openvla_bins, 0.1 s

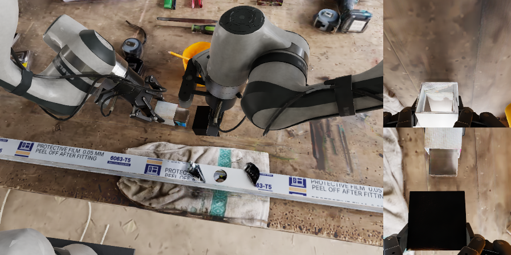R 63 -21 731, -6 43 90, 22 -87 43, 77. L -84 -45 777, 60 48 64, 26 -87 42, 52. Camera 698, -5 -45 -89

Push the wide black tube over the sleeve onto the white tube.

126 128 129 128 128 128 107 128 128 128 128 128 128 34
